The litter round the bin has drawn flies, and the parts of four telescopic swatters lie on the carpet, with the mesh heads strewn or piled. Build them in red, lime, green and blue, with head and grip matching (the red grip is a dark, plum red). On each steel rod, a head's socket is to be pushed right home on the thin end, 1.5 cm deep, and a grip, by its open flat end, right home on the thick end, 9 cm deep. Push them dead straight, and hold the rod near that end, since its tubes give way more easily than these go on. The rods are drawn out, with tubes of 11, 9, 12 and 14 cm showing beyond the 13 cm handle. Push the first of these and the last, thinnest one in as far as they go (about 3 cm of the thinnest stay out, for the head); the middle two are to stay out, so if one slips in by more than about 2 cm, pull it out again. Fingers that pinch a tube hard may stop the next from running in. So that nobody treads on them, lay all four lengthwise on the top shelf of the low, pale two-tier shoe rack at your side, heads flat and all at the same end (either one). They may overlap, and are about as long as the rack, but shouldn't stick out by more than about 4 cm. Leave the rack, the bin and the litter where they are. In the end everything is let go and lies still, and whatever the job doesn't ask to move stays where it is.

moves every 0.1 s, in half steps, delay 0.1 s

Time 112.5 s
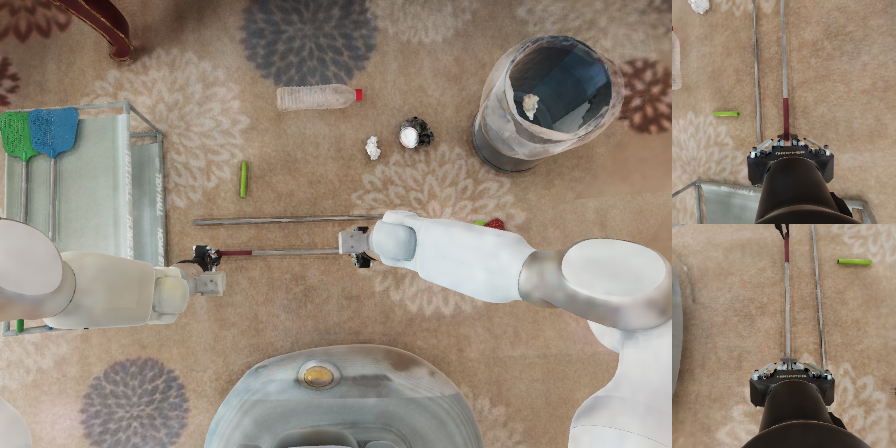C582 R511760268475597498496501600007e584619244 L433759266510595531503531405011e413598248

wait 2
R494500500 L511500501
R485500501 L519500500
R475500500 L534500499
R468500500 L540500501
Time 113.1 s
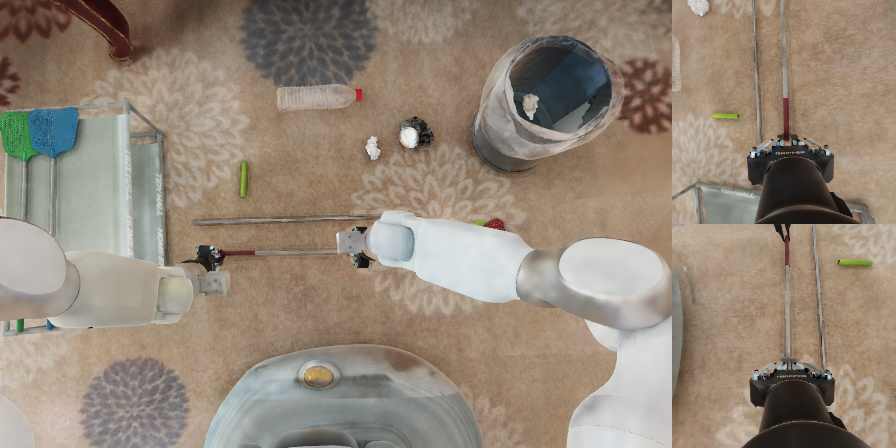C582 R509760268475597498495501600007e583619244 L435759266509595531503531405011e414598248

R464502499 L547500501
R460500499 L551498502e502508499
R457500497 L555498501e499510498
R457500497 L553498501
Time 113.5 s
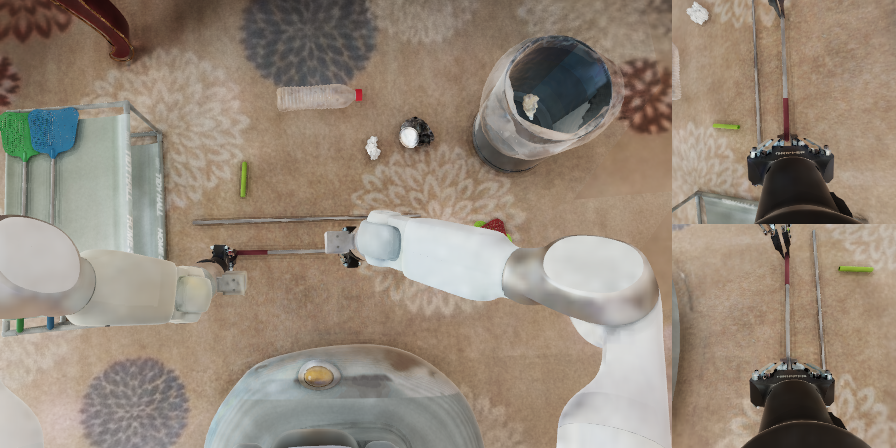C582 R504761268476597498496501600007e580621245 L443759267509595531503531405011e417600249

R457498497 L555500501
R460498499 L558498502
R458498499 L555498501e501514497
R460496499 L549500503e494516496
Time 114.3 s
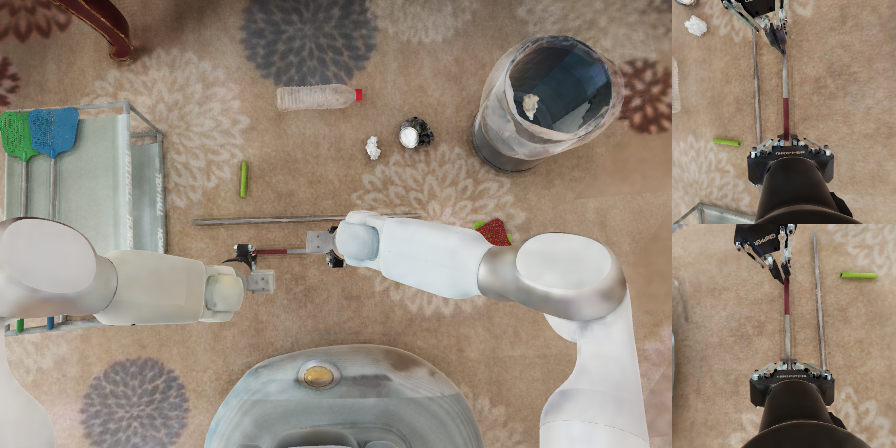C582 R497762268479598498496501600006e573623246 L455759267506595531503531405012e419603249

R444486495499498509494e474494511 L557496500499502492490e489514493
R457488497500498506494 L539496498
R475492500 L525496500
R477494499 L523498501
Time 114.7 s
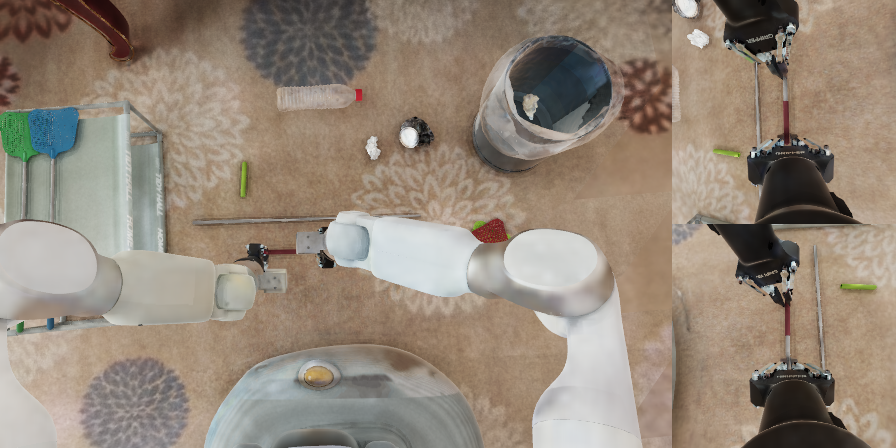C582 R491761268476597498496501600007e570622247 L462759268508595530504530405011e418605248

R474494498 L529498499
R474494498 L527498499e489512493
R474492498 L525498500e487512492
R472492497 L522498497
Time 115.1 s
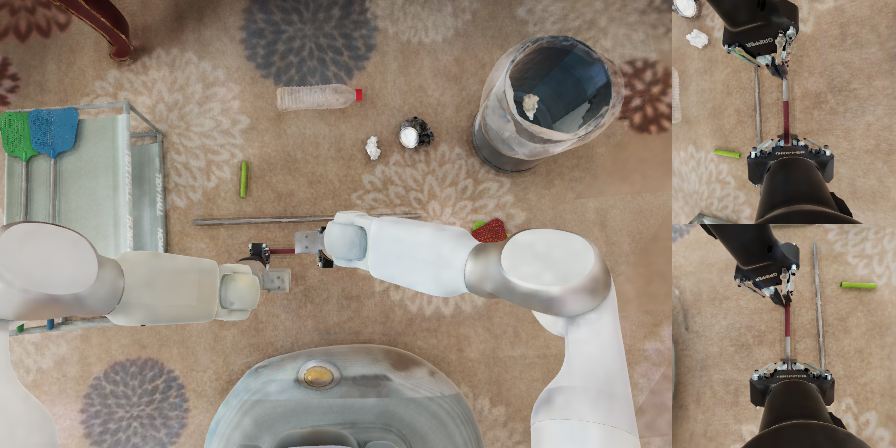C582 R491761268478597498496501600006e569623248 L462759268507595530503530405011e418606248

R471492495500498506494 L522496497
R471492495500498506494 L522496497
R471492495500500506494 L522496497
R471492495 L522496497
R471492495 L522496497
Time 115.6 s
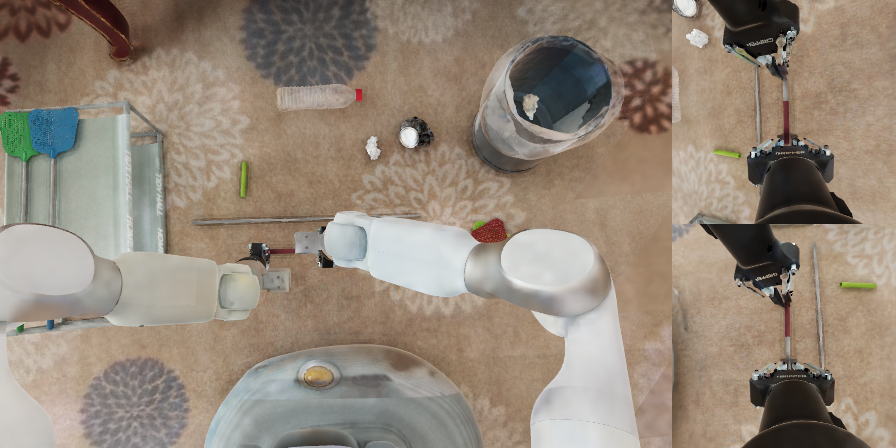C582 R491761268478597499496500600006e569623248 L462759268507595530504530405011e417607247

R471490495497498505494 L524496496
R471490495497498505494 L524496496
R472490497 L523496499
R472490497500500506494 L523496499
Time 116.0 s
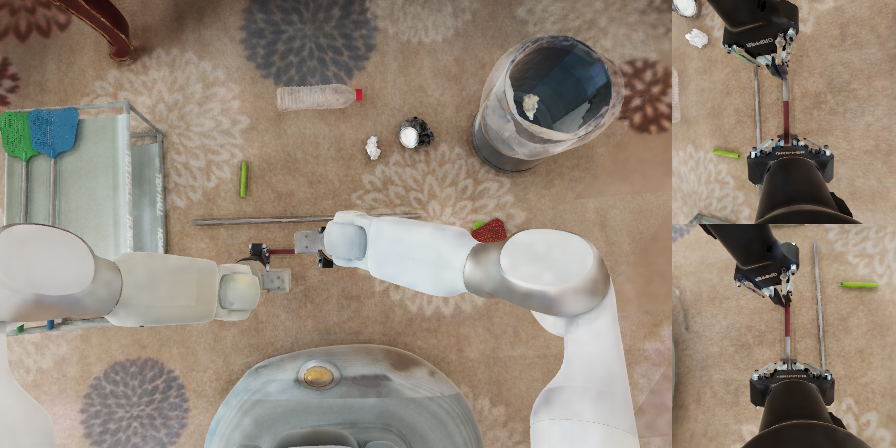C582 R491761268478597498496501600006e569623248 L462759268507595530504530405011e417607247

R472490497500500506494 L523496499
R472490497500500506494 L510496499501502496516
R472490497500498506494 L495496497501502496516
R473492496 L486494496501502496513
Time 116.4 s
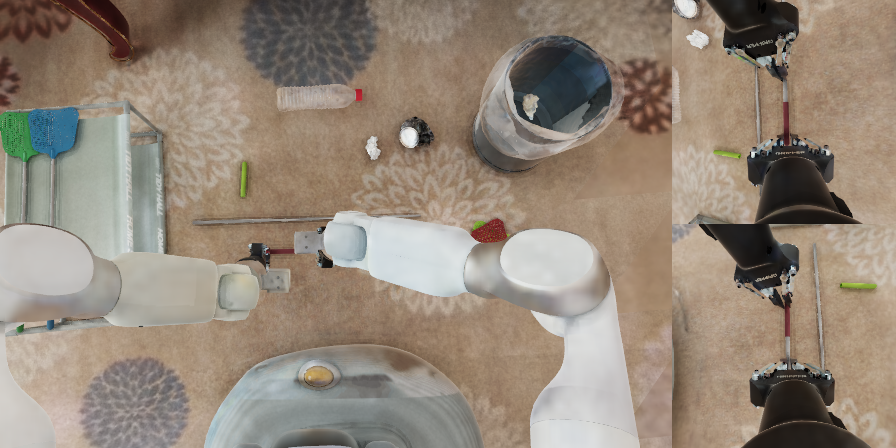C582 R489760268476597498496501600006e569623248 L463759267509595530503530405018e417606247

R493498498 L469494502
R498508501 L480484502
R498518501 L488476502
R502526499 L488464502492500501500e475464500
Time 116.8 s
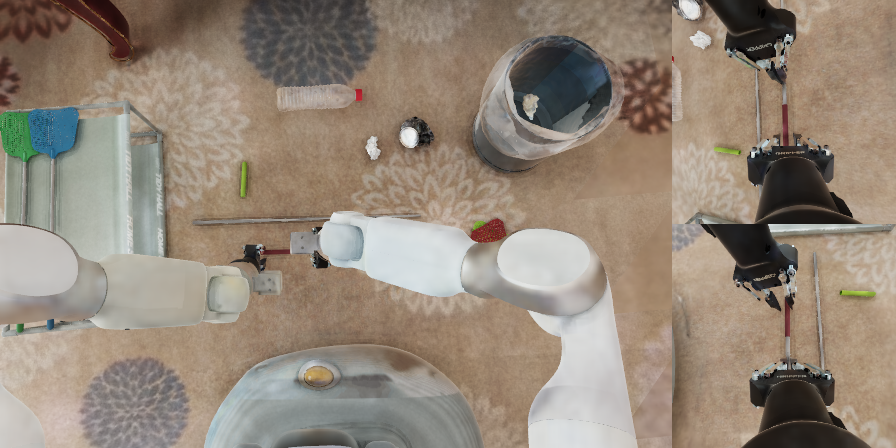C582 R487760268475597498495501600006e568623248 L460757267510595530503530405026e414604247

R503528497 L483456499484500501500e475450500
R506526498 L489462510485500499500
R505524496 L492476507487500498500
R506516498499500498514 L493490504494498500500
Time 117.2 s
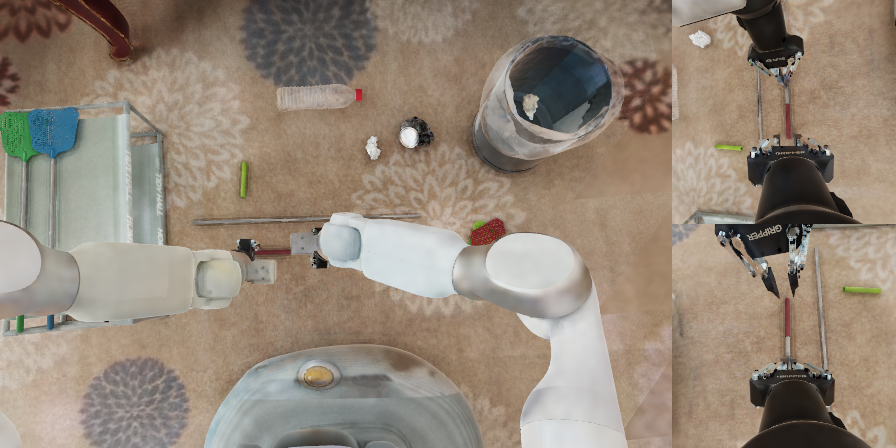C582 R487765268475597498496501600007e566626247 L458750266510597520503520402026e410596247

R505510496499500498514 L490496509
R504504499500500500512 L494500502
R504504499
R504504499
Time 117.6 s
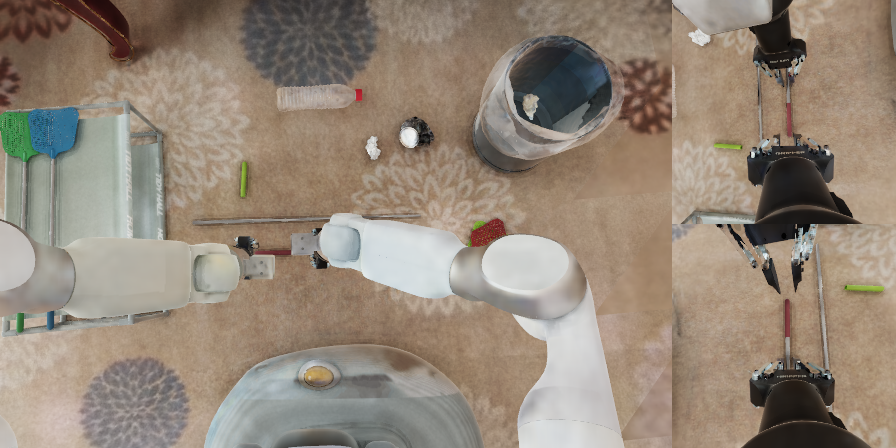C582 R487766268475597498496501600019e565627246 L458749267510598519503518402026e410595247

R504504499
R504502499
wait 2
R504478501
R508454499
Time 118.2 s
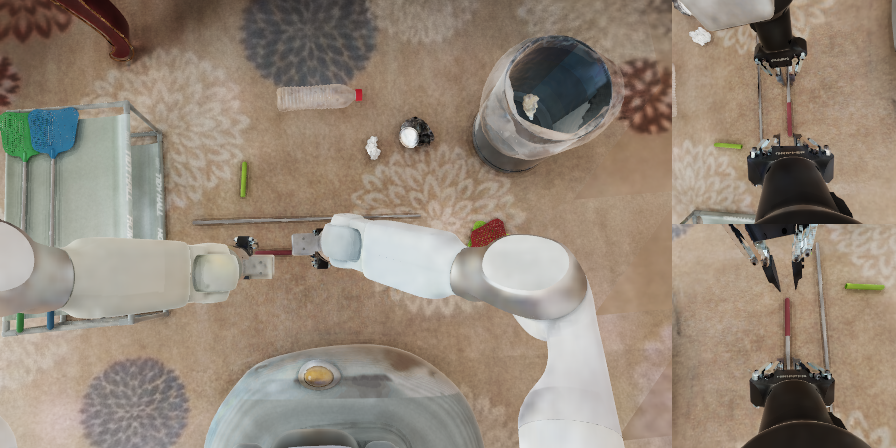C582 R488766267475597498496501600019e567626246 L457749267510598519504518402026e410595247

R547436508501496497500 L522502501497502499500
R578432508499492498500 L540504501495502497500
R620454511500490494540 L582508505494502494494
R633472507500490494540 L603510506491500490494
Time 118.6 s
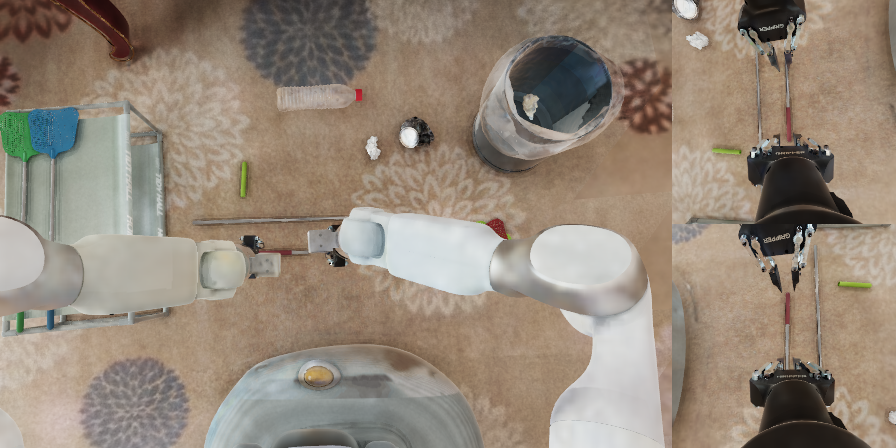C582 R500755269477597497492501600025e577617248 L463750267511598516503516401025e413596248

R638488505500490494540 L622512506490500489500
R642494510500488494540 L624512512491500490500
R642496510500488494540 L627512509491502490500e553550501
R645498511502490493528e568476465 L628508512490502489500e549552496
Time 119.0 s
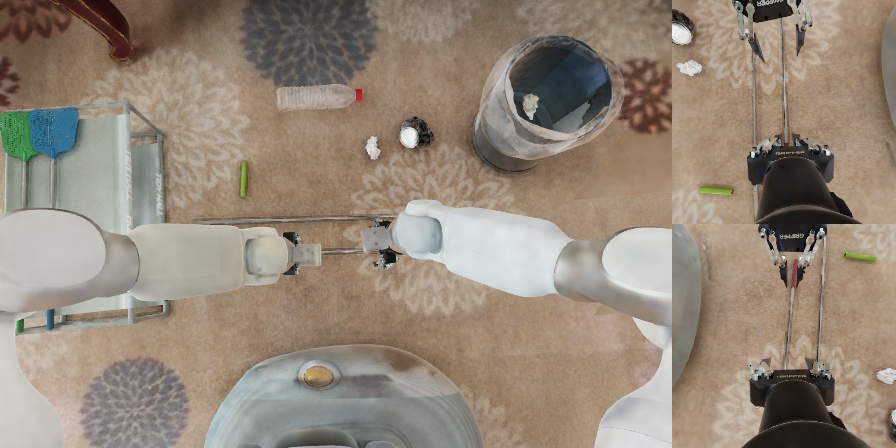C582 R528753270481598495483501599080e591607245 L487752267518598508504508400020e425603250

R645498513502492493513e567482459 L613510511490500489500
R643498512501492496500 L606508514493498492500
R644498514502490493500 L575508511494498496500
R649500516502492493500 L552508506496500495500e519536487
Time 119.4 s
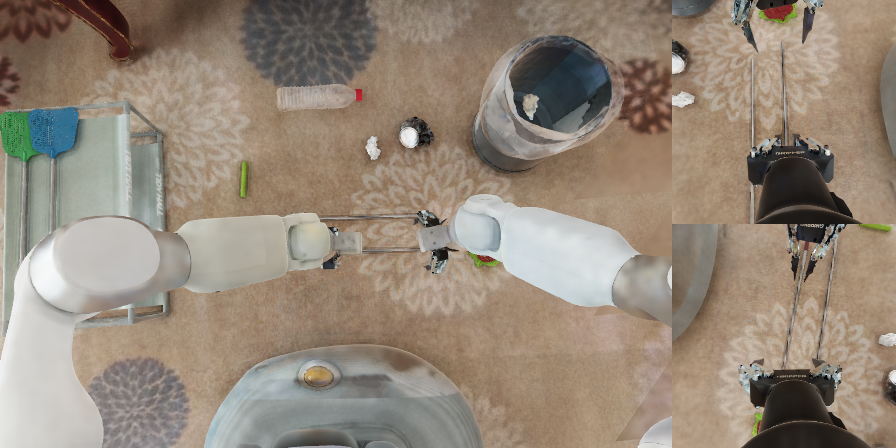C582 R556753271485599495475501597100e603603238 L508754268525597501504500400020e434611250

R646498515502490493500 L521506508e494532487
R650498516503490491500e538496462 L506504500
R642496516502492493500e534502463
R631498514503494495500
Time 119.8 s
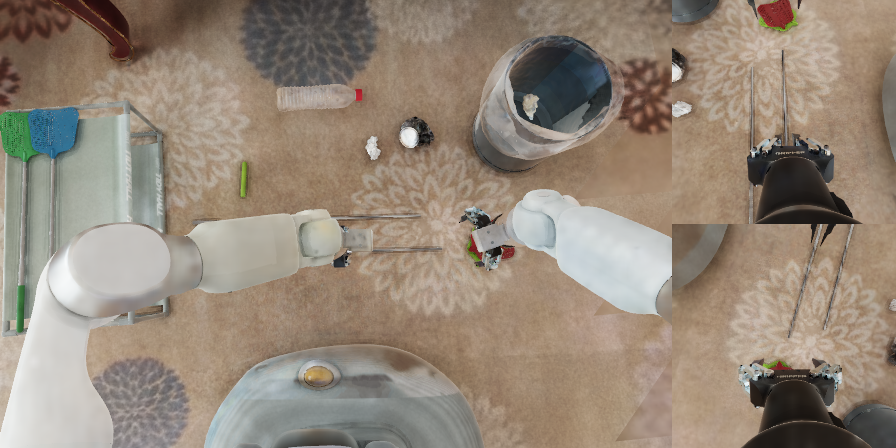C582 R585753273490599495467501594100e610600233 L513755269526597500504499400020e436615248

R597496514503496495500
R568498507501498496500 Le489514491
R530500503 Le489514491
R513500500
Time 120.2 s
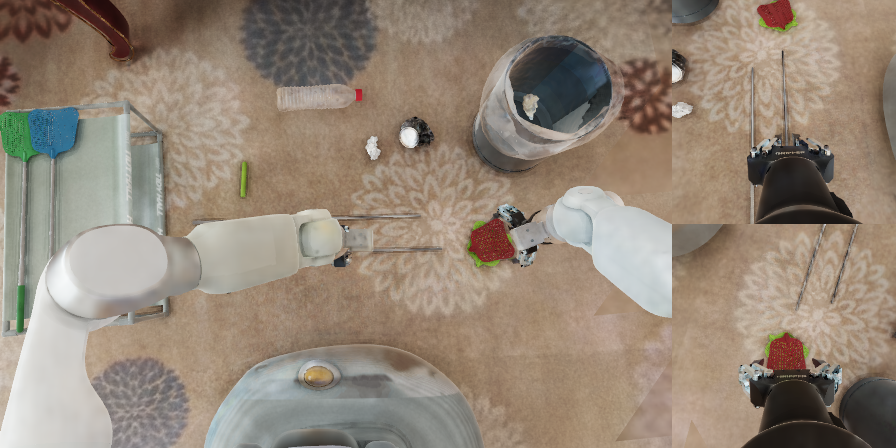C582 R602752275492600496464501593100e613600229 L513755269526597500503500400020e435616248

hold
hold
hold
hold
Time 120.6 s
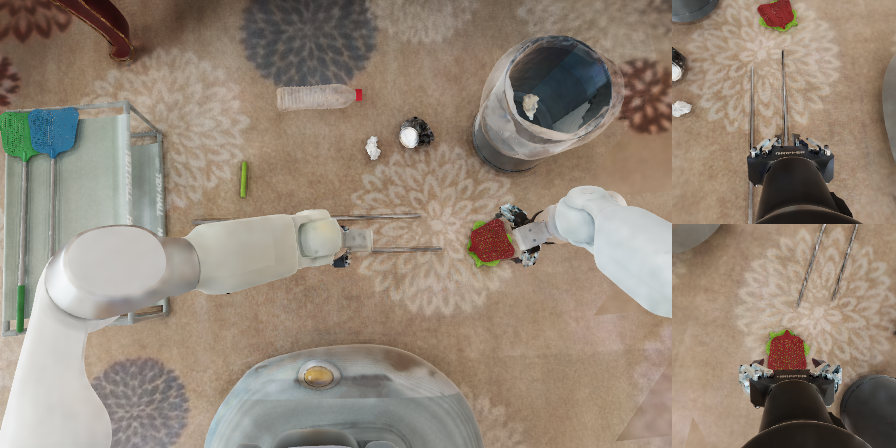C582 R603752275493600496464501593100e613600229 L513755269526596500504499400020e435617247

hold
hold
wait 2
R492520496 L498514501
R484540495 L498528501
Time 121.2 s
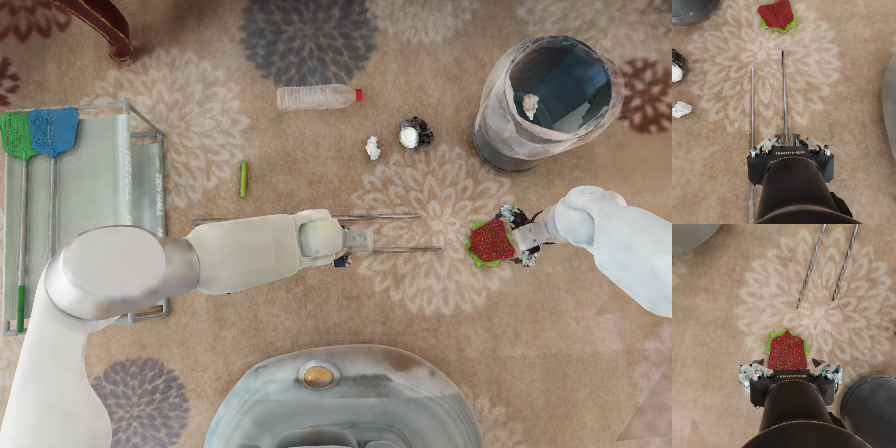C582 R603753275493600496464502593100e612601230 L513755269526596500504499400020e435618247

R476560491 L499538498
R475566494 L499538498
R485554494 L498532501e504534482
R494540500 L499526503e501532483
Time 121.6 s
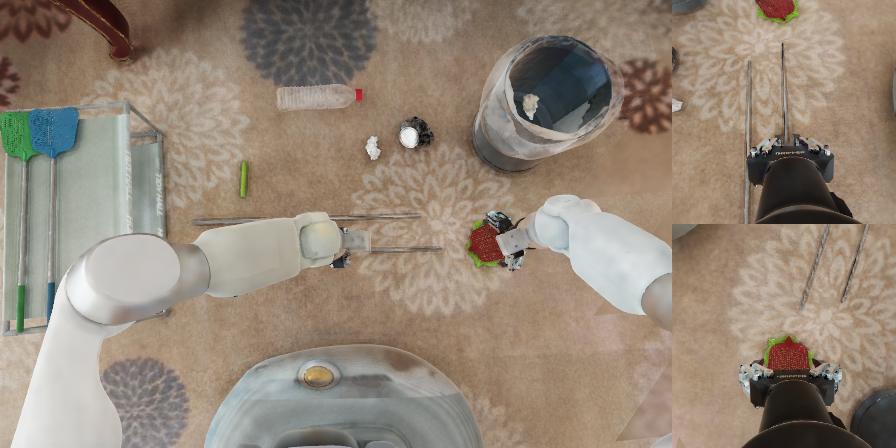C582 R599764273493600495464502593100e608609232 L513762269526596500503499400020e437622245

R502522506 L501516502
R497512505 L499510504
R497504505 L504504501500500500480
R495500504 L503502497500500500480
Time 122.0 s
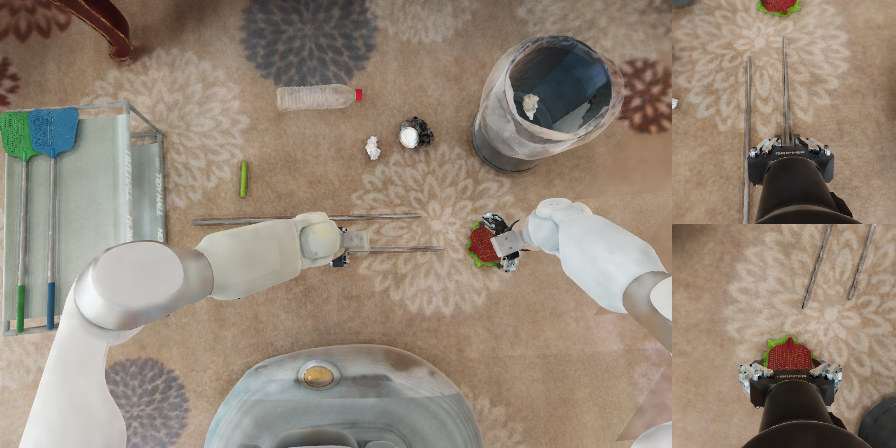C582 R599768273493600495464502593100e605613232 L512765270526597500504499400016e437626243

R495498504501500502495 L503502495500500500489e491514490
R497498503501500502495 L503500497e491516490
R497496505501502502493 L503492495499498496500
R499496504502502499495 L501484497499500492500
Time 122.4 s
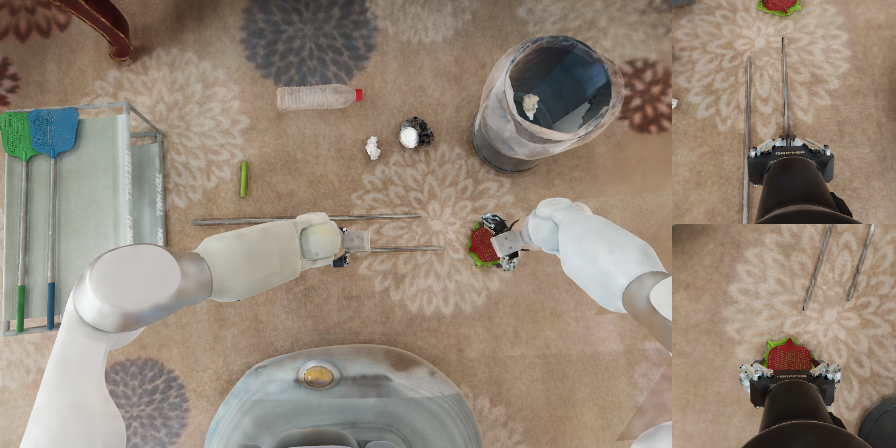C582 R599768273493600495464502593097e605613232 L513765269526596500504499400005e436627242

R499498503502500499488 L499480504501500491496
R497498499500498500490 L500480506501500491496
R499500498500498500460 L503486503502500493496
R499500498500498500460 L502494506e487508492
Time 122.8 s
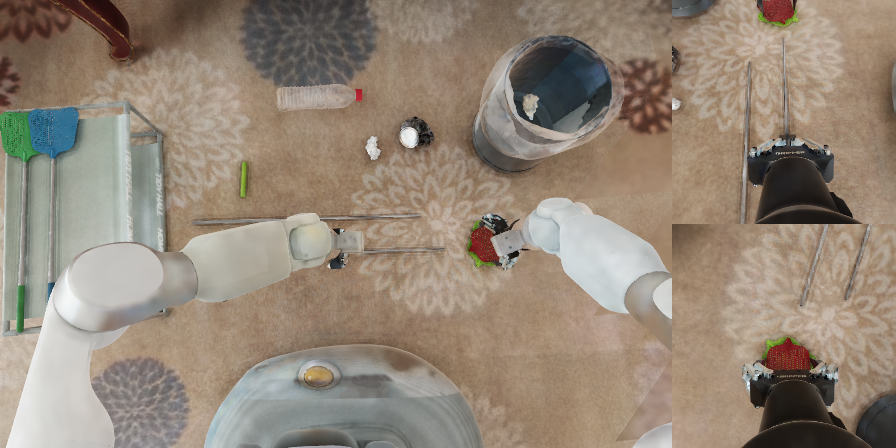C582 R599767273493600496464501593092e605613232 L512763268532595500505499400005e431626242

R499500498500500500460 L502498506
hold
L497498505
R497480499500504500490 L499498504
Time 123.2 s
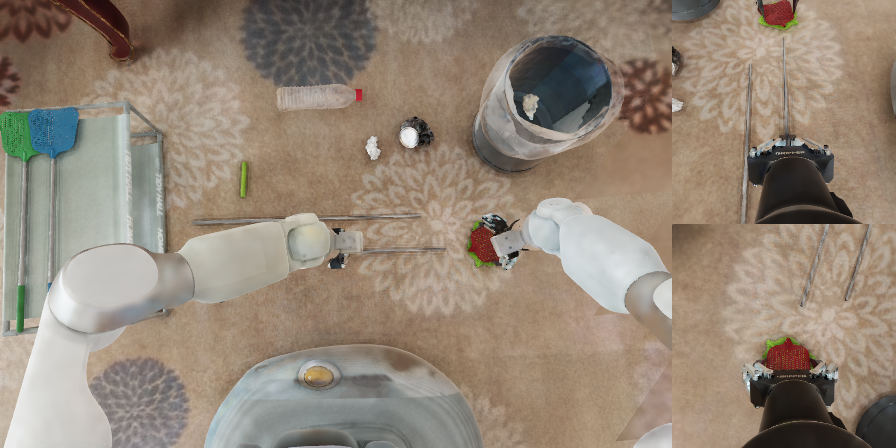C582 R598767273493600496464501593092e606612232 L513762269533594500504499400005e430627242

R495458497499506498490
R482462496502526493490
R465478490504544488490e528486476
R446492484501538491490e515502482
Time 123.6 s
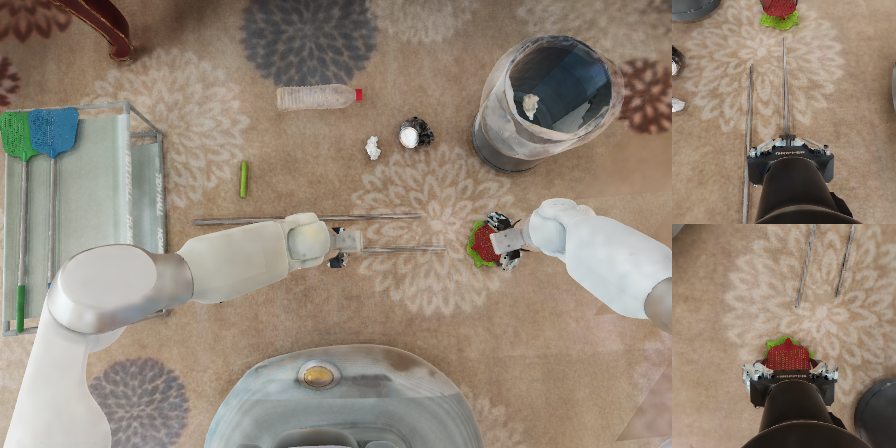C582 R598762273498600498478501597092e609607231 L513762269533594501505499400005e430627241

R441496488501528496490 Le493512492
R451500493501514497490 Le492512490
R458502495500506500490
R478502497
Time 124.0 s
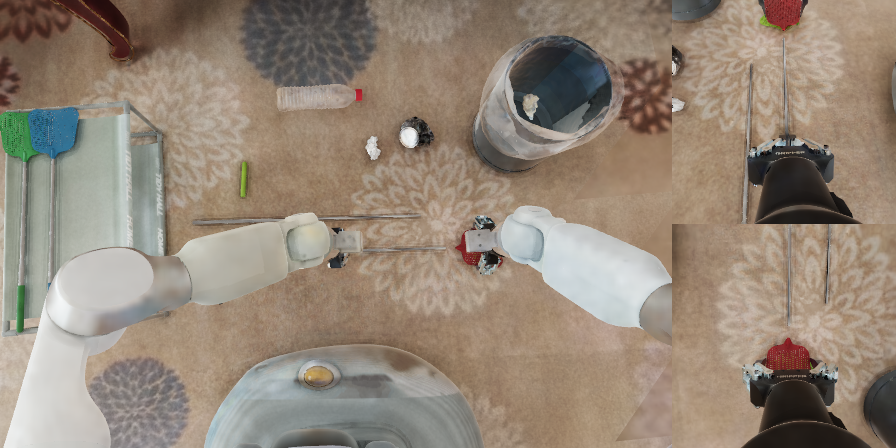C582 R589761271502600499495501600092e611608229 L513762269533594501505499400005e429628240

R490500501
hold
hold
hold
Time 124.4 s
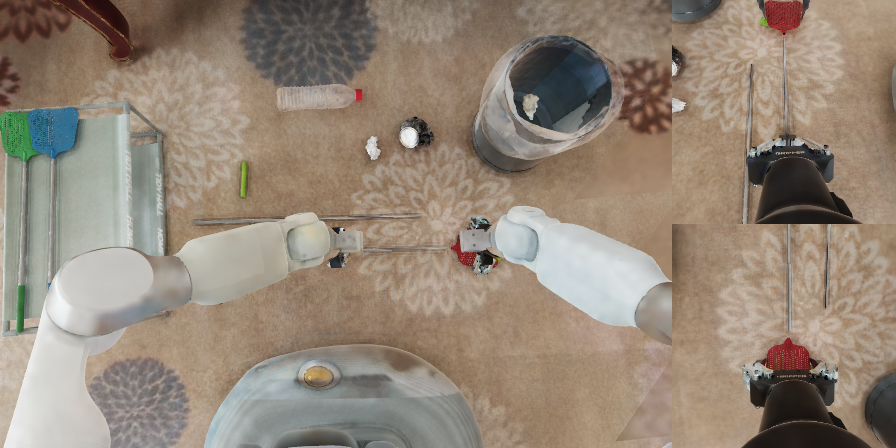C582 R587761271502600499495501600092e610608229 L513762269533594501504499400005e429628240

hold
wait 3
R496500501
R492502501
R488502502
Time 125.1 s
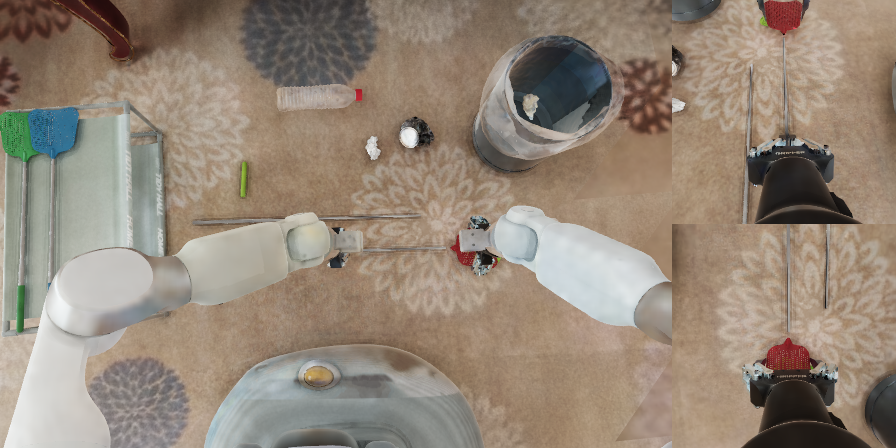C582 R586761271502600499496501600092e610608230 L513762269533594501504499400005e429628240

R487500500
R492500501
R494500500
R496500501
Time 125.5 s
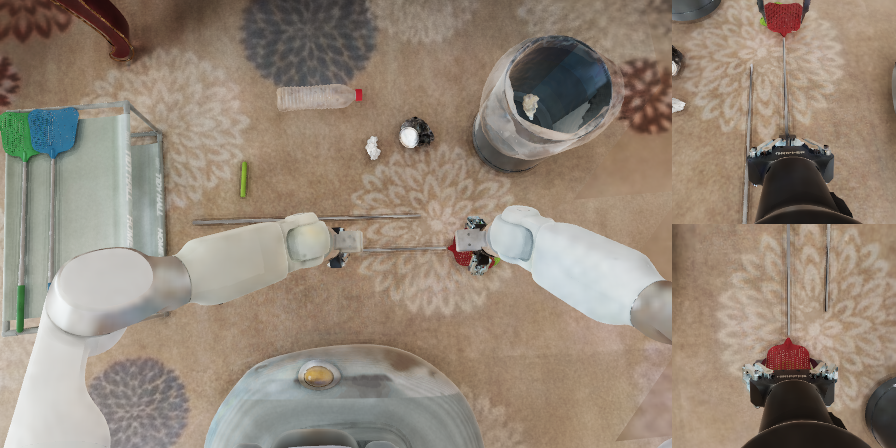C582 R584761271502600499496501600092e609609230 L513762269533594501504499400005e429628240

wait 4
R496498501
R496500501
R496500501
R496500501
hold
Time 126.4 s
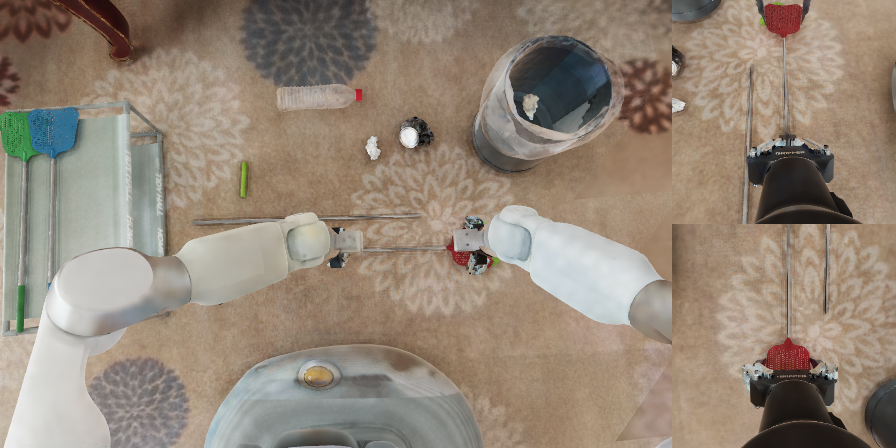C582 R583761271502600499496501600092e609609230 L513762269533594501504499400005e429628240

R496500501
R496500501
R496500499
Le496510493
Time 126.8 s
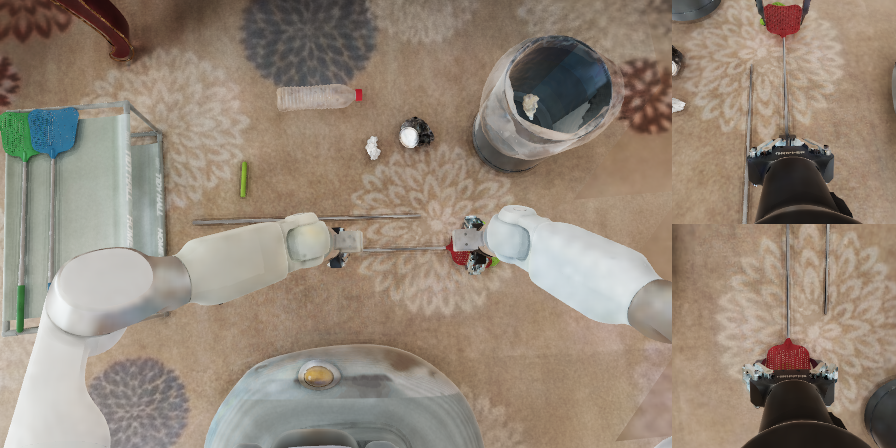C582 R583761271502600499496501600092e609609230 L513762269533594501504499400005e429629240

R496500499 Le495512491
R494500500
R491500499
R489500499
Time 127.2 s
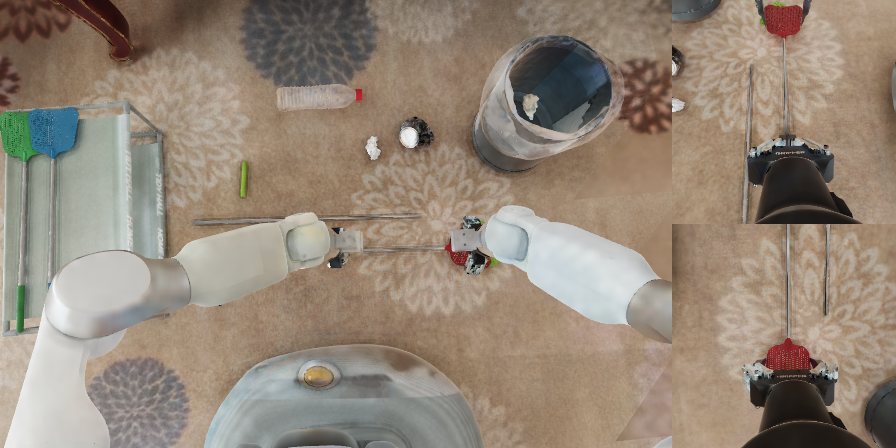C582 R582761271502600499496501600092e609609231 L513762269533595501505499400005e428630239

R477500499
R462502500
R438504497
R425504497
